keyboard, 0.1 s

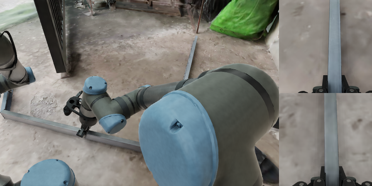R -246 670 500, -33 94 10, 28 0 96, 21. L -744 668 782, -21 86 46, 91 0 42, 21. Camera 706, 0 66 75, 100 1 0

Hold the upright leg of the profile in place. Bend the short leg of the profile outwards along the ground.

R> x21 L> a1 x21
